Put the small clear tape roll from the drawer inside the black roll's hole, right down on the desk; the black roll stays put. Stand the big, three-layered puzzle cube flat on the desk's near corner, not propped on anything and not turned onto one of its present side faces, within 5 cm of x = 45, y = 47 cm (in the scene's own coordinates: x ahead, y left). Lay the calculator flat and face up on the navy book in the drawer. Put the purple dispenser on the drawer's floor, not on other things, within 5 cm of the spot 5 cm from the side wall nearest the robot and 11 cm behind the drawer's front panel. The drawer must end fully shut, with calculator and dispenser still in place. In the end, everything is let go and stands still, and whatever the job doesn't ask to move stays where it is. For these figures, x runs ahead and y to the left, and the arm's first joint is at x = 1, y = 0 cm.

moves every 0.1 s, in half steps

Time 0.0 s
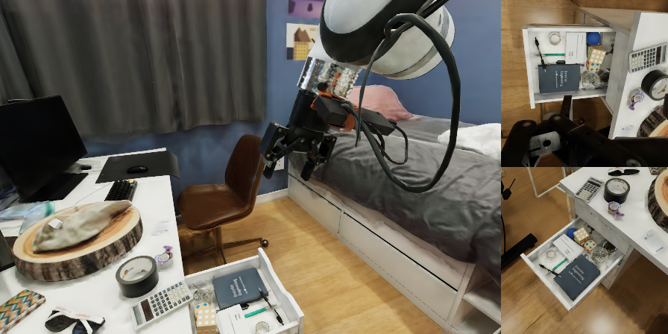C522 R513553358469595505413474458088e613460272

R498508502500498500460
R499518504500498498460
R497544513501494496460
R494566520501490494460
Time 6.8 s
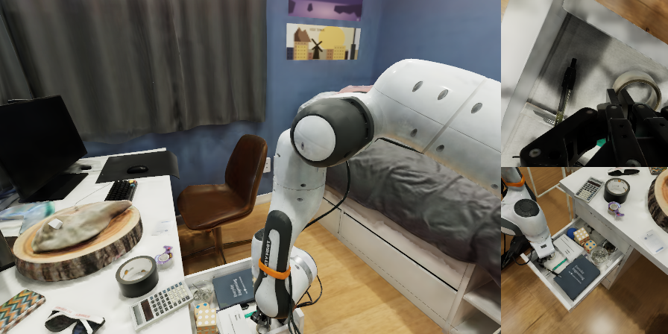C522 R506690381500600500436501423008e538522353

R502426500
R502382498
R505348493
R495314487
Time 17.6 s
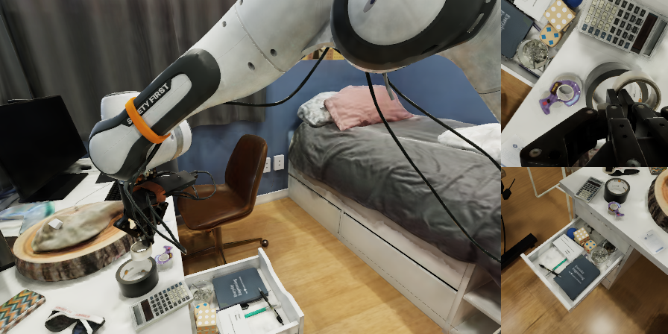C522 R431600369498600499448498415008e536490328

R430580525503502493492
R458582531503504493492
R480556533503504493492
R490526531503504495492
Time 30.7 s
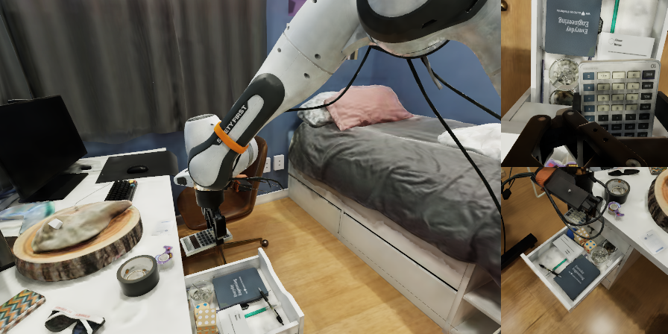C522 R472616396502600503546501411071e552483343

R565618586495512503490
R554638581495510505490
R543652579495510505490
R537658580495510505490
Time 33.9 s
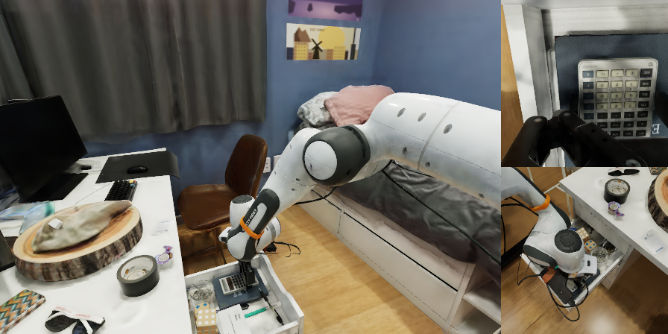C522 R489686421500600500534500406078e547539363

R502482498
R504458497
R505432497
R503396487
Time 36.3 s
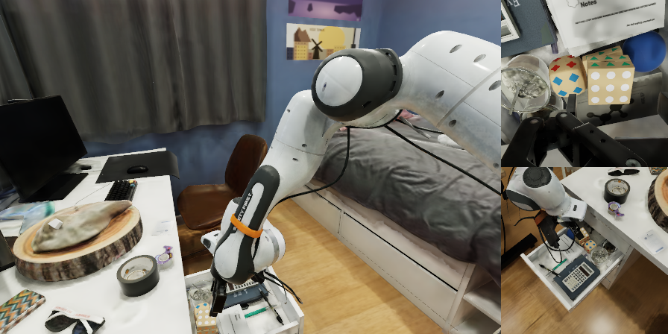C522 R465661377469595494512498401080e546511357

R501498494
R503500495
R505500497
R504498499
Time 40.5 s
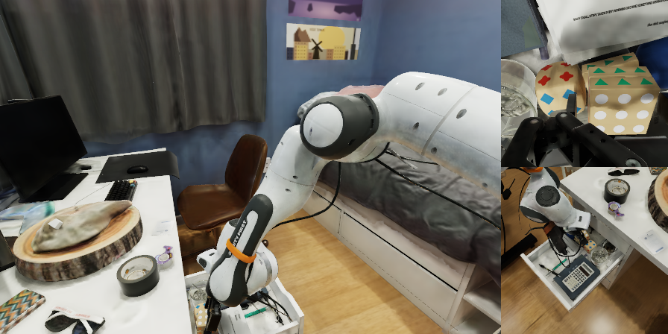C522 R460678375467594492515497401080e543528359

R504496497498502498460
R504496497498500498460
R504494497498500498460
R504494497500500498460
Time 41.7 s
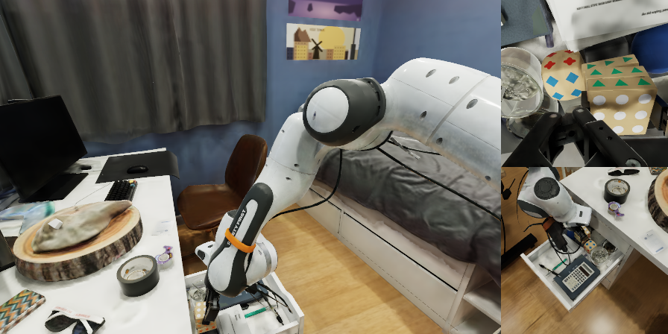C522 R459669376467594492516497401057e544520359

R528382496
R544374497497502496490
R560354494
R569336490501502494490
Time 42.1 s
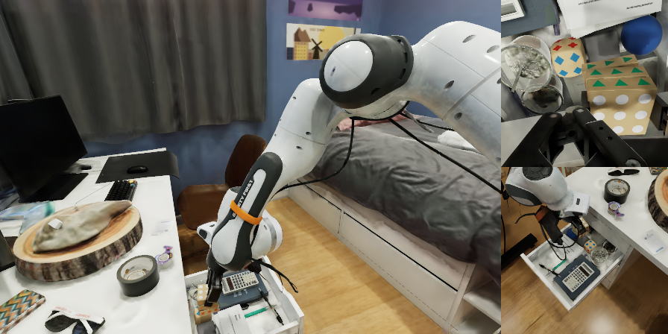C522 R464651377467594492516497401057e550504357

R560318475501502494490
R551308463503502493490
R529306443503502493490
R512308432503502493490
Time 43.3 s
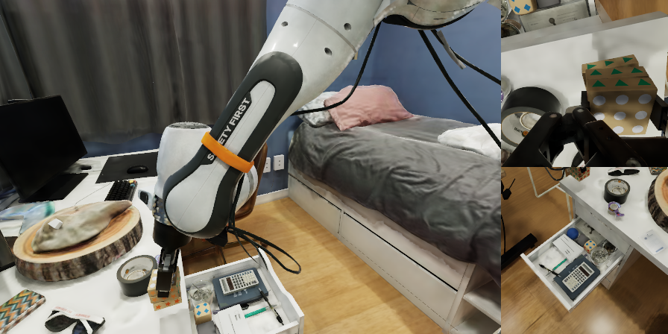C522 R449609346476597495515499401057e553474329

R457592519
R459578521
R461560516504500507490
R460546513504500507490
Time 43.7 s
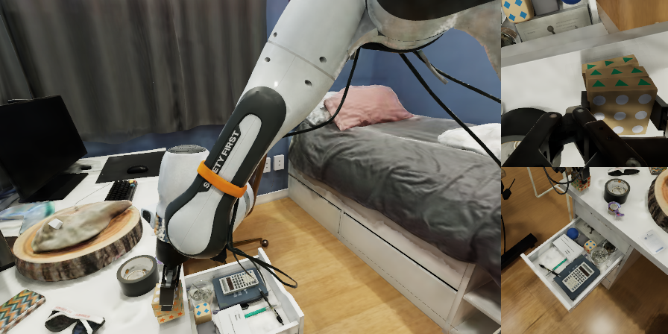C522 R449619347478597495515498401057e547480332

R459530509504500507490
R461520508504500507490
R461514508504500507490
R463512510504500507490
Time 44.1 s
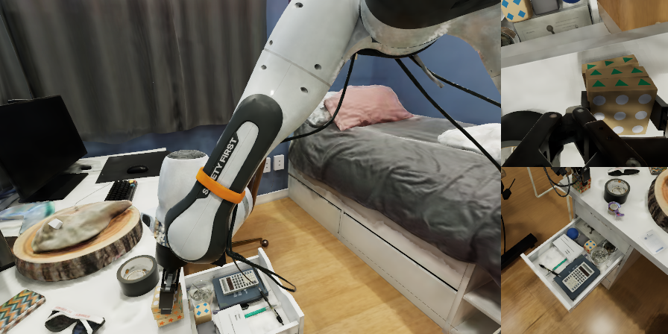C522 R448621347478597495515498401057e546481332

R465512509504500507490
R467512509504500507490
R473512506
R480510504
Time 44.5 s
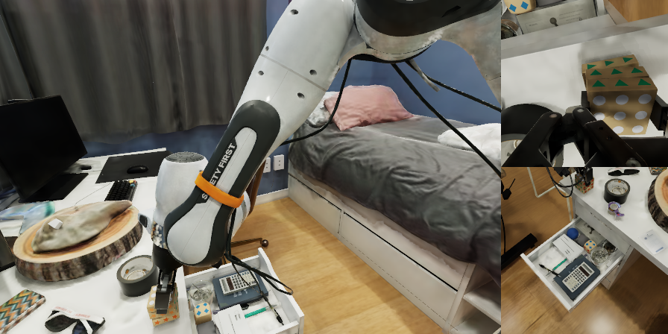C522 R445622348475597496515500401057e544483333

R488506502
R494500501
hold
R504498499
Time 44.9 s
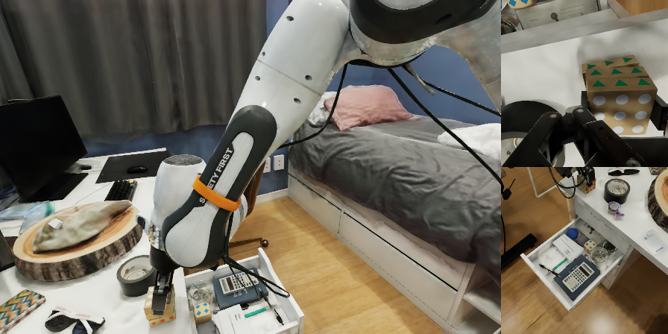C522 R443623349474597496515500401057e543484334

R504498499
R504498499
R504498499
R504498499
R504498499
R504498499
R504498499
R504498499500500498514
R504498499500500498510
R508488498500500498510
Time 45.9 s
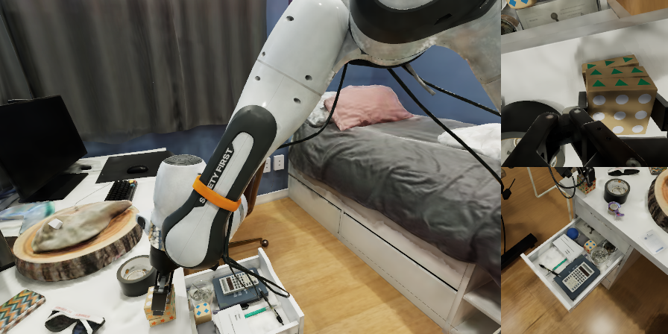C522 R443623349474597496515500401064e544484334

R510480500500500498505
R516454501
R525430501
R529406512499494496500
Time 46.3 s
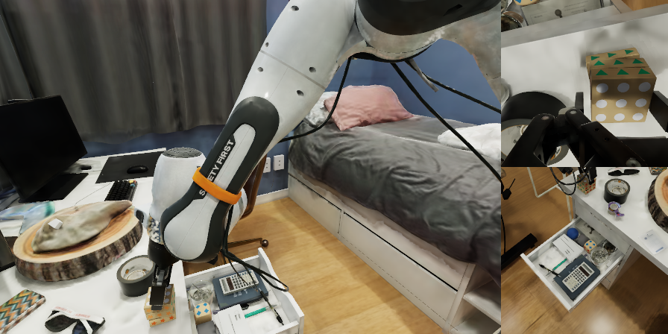C522 R443618350474596497515501401067e546482333

R532392524499488496500
R517410554499456494500
R502434577500426492500
R478464601498406492500
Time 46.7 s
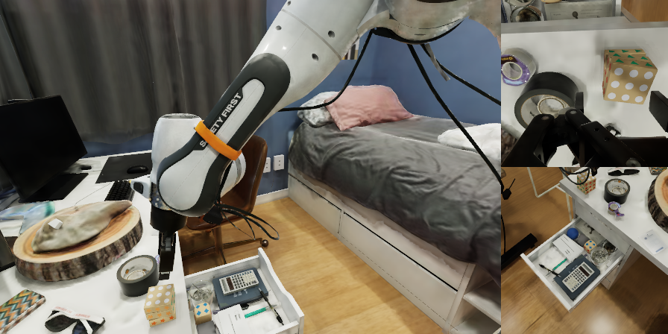C522 R446604358479598495537503407067e552477335

R453484616497396495500
R432500623495392495500
R418512626495390497500
R418532613493396497500
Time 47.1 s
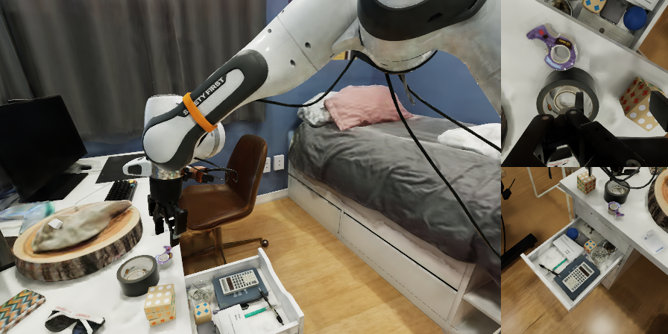C522 R441600377490599489580502440067e550488345

R421548602493402497500
R438570572492434500500
R449586548490462502500
R464570524491482504500
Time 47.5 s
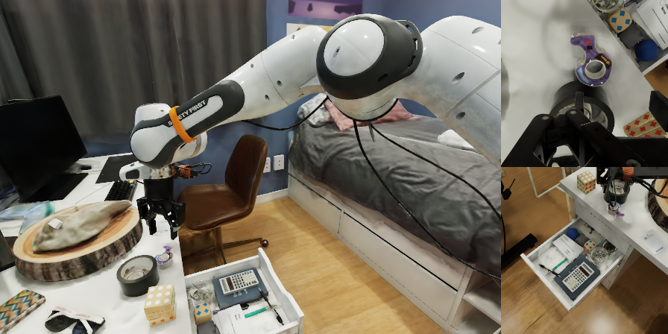C522 R434609387496599486595499468067e542505350

R477544515493490504500
R484518512495494503500
R488500509496494503500
R491496506496494501500
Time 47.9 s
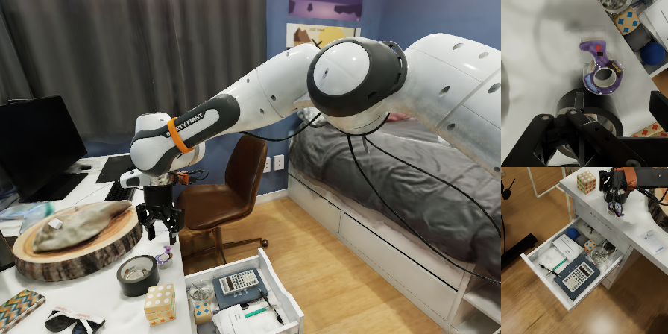C522 R433612388496599485595499470067e539511351

R493498504496496501500
R494504501
R496506499
R497506496
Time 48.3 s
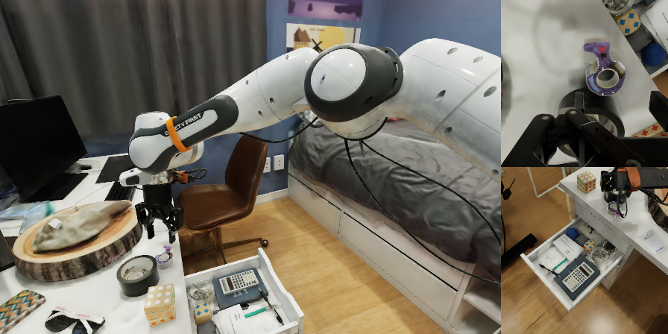C522 R432612389496599484596499472067e539513351

R499502496
hold
R502496498
R502496498
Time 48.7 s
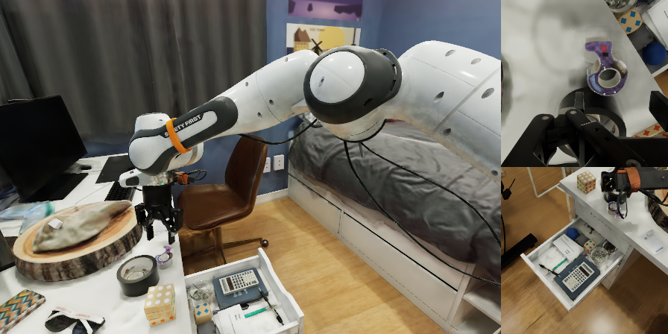C522 R432613389496599484596500472067e539514351

R504496499
R504496499
R504496499
R504502499
R502508500
R502526500
R500542500
R500562502
R497574505
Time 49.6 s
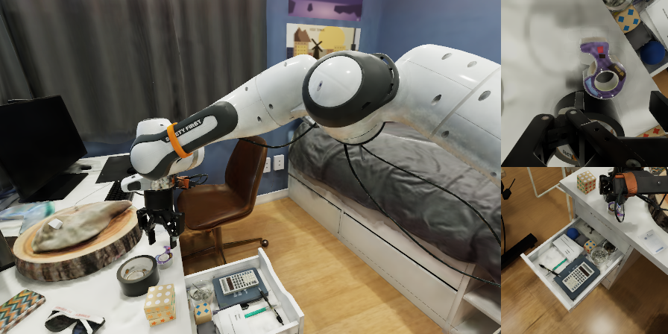C522 R433617388497598482596498472067e538515352

R492572510
R488566511503500505500
R484556512505500505500
R484548512507498505500
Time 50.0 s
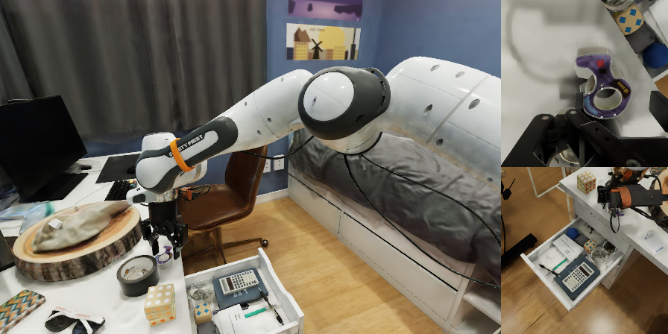C522 R433626387497598480596497471067e538520352

R484532512507498505500
R486524511507498503500
R488520511507500503500
R486514513507500503500
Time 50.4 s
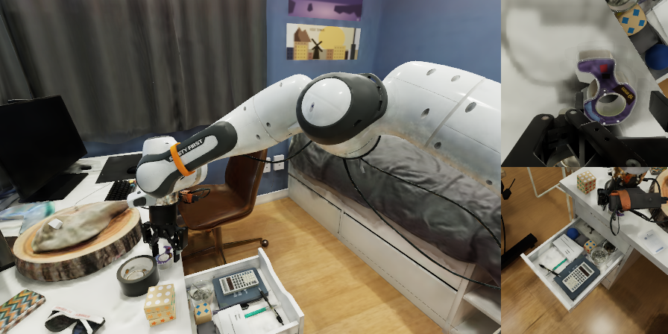C522 R433628387496598480596498472067e537522352

R488512513509500502500
R488512511509500502500
R489510508507500503500
R493508506
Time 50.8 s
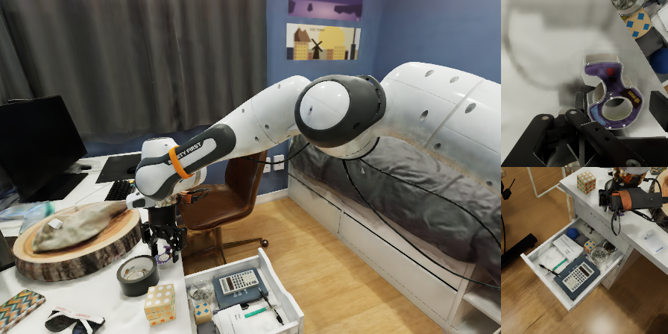C522 R432629388495598482596499472067e536522352

R497504505
R501502504
R501500504
hold
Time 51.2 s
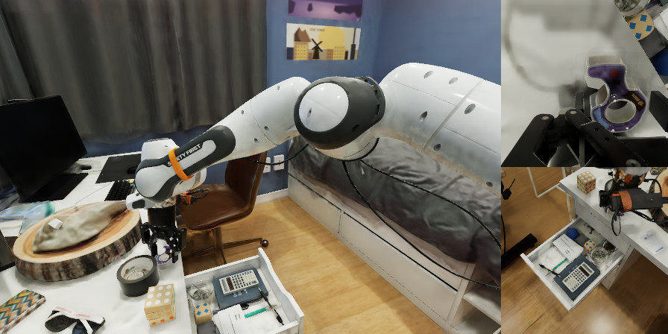C522 R431629389495598483596500472067e536523352

hold
hold
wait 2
R502500498500500498460
R502500498500500498460
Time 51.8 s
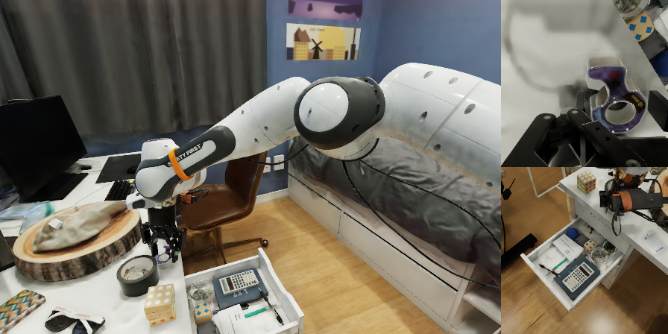C522 R432629389495599484596500472060e536523352

R502498498500500498460
R502498498500500500460
R502490498498500498460
R502482500498500498460
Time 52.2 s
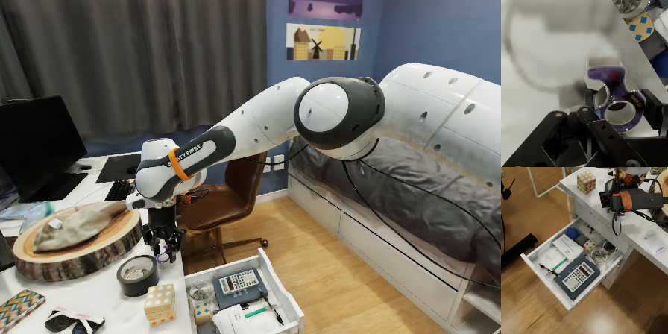C522 R431629389495599484596500472050e536523352

R504458501498500498460
R507434503
R517398503
R528368504
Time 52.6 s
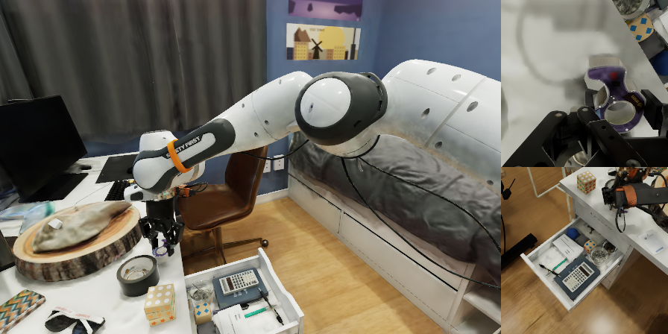C522 R430622391494599485596501472050e537519352

R578372492498496498490
R628390477495494497490
R679444456495490495490
R709490446495486497490
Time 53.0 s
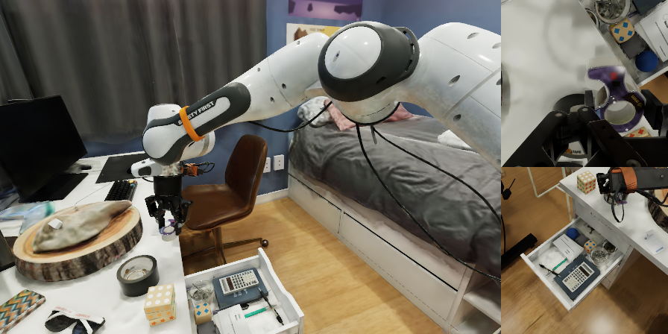C522 R440607394493599485596503473050e546504354

R725538434495484495490
R734576418494484493490
R723602414495484495490
R701604427498484498490
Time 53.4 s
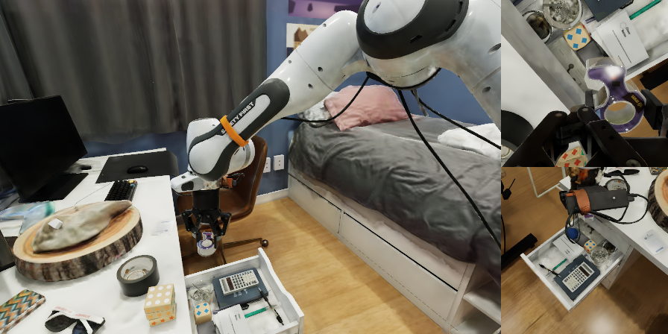C522 R467619388496598482598500480050e560491356

R682606443500486500490
R671610458502486500490
R654614466502486500490
R639618471502484500490
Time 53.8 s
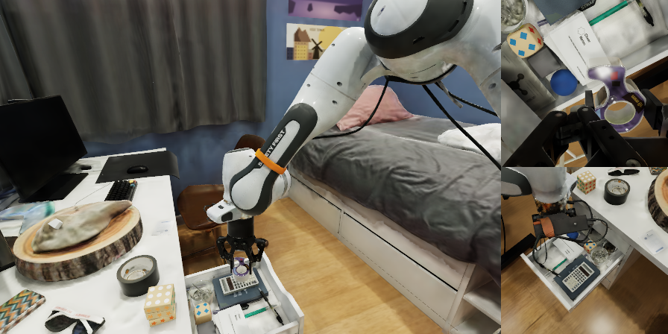C522 R491638383499598482599499486050e565491359

R607616473502486502490
R583616476501488504490
R557612480501492504490
R541610483500494502490
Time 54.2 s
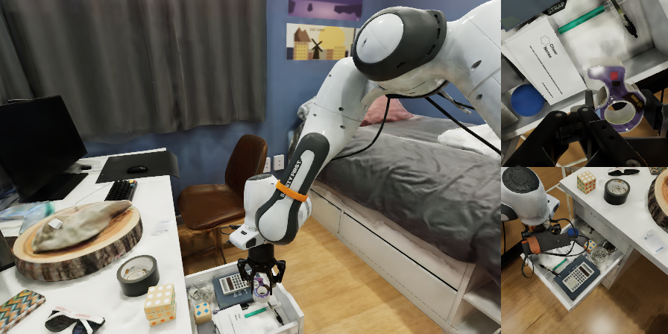C522 R503656380499598482599499490050e565499364

R526610488
R513612495
R502604502
R498598502
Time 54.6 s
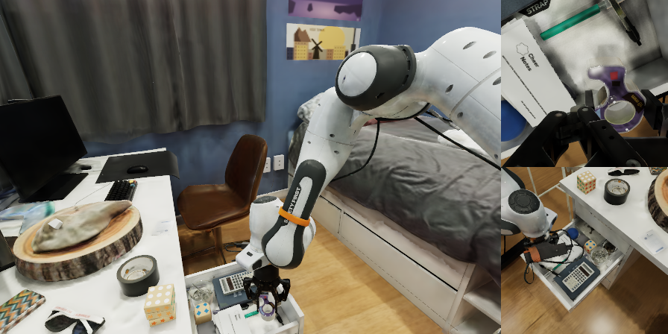C522 R506672379500598482600498491050e561510367

R497566505
R499536504
R499514506
R502500508
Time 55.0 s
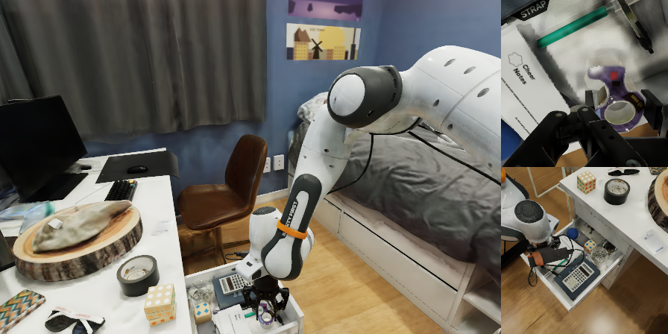C522 R505679379500598482600499491050e559517368

R503496505
R505496503
R506496501
R506496499
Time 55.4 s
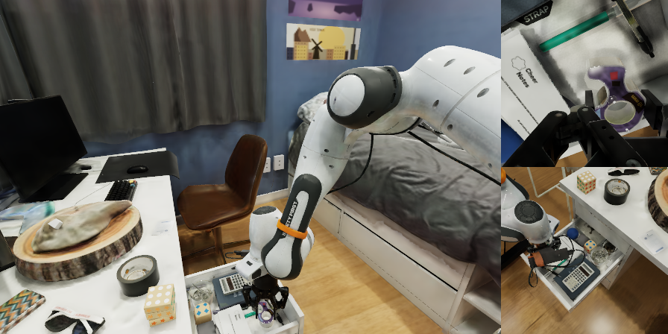C522 R505679380499598483600499491050e559517368

R505496497
R505496495
R505494493
R505494495
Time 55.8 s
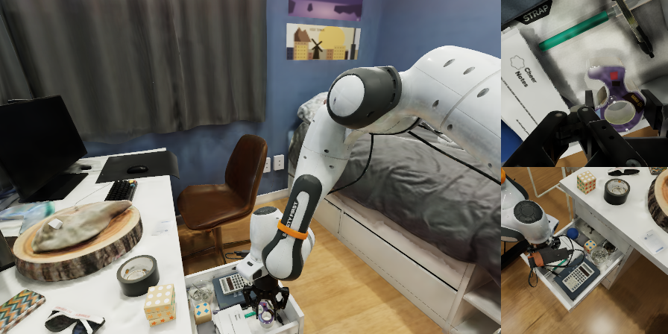C522 R505679379499598483600500492050e559517368

R504494497
R502494500
R502494502
R502494502
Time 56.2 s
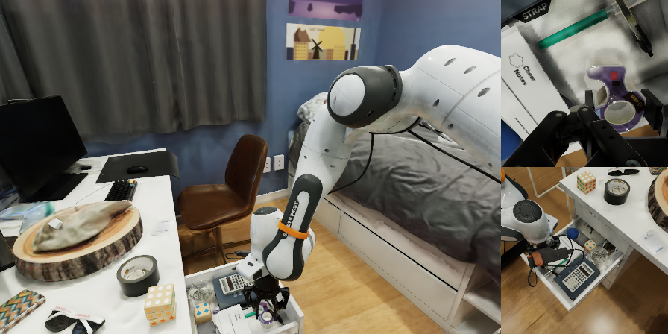C522 R506679379499599483600500492050e559516368

R502496500
hold
hold
hold
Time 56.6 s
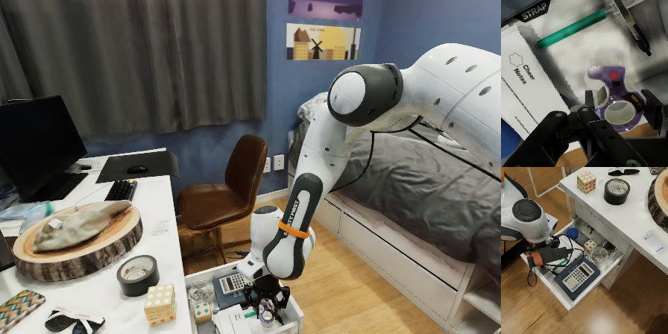C522 R506678379499599483600499492050e559516368

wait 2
R496508503
R496516503
R495534503
R493552504
R489566504
R487574505
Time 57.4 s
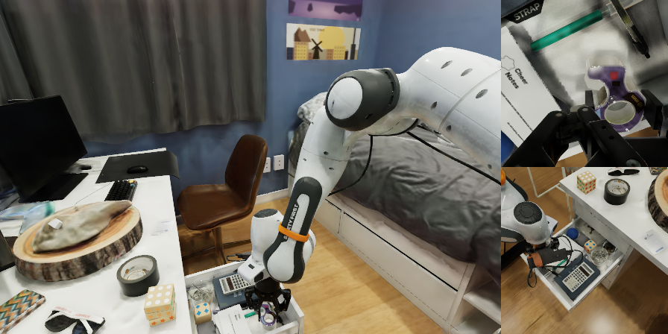C522 R507682379500599483600498492050e558518368

R485572507
R485566507
R484552510
R484538510
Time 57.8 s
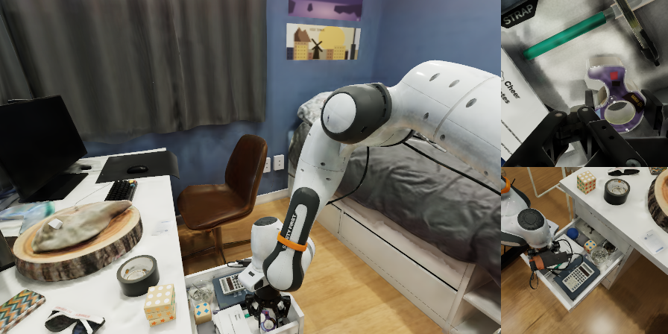C522 R507688379500598482600498492050e557524369

R486528509
R485524507
R487522507
R489522504
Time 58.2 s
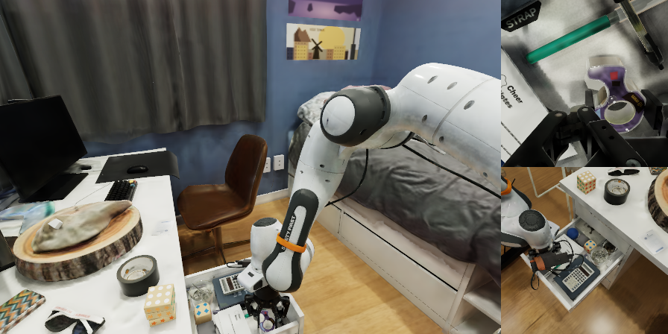C522 R506689379500599483600499492050e557525369

R491520504
R492516502
R494508501
R496502501
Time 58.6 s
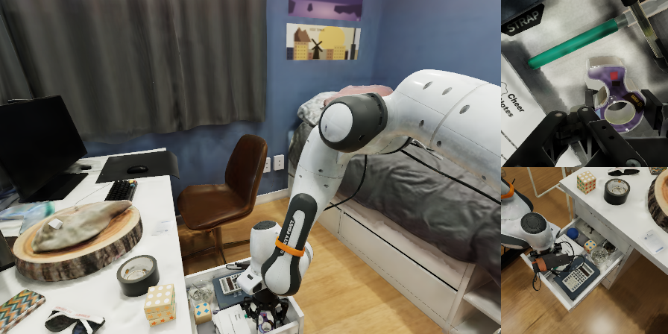C522 R505691380499599483600499492050e556528369

hold
R500494500
R502494498
R502494498
R502494498
R502496498
R502496498
R502496498
R502496498
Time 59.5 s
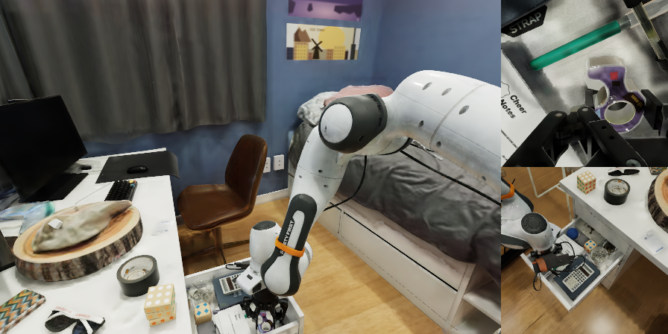C522 R505691380499599483600500492050e556528369

R502496498498500500514
R504496499498500500507
R504486499498500500507
R504478499
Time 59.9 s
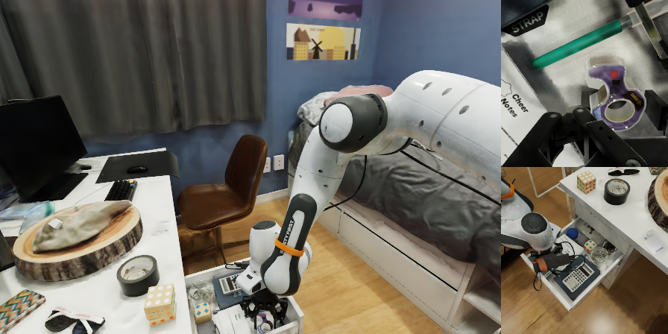C522 R504691380499599483600500492057e557528369

R506454499
R505432497
R507400496
R511376496
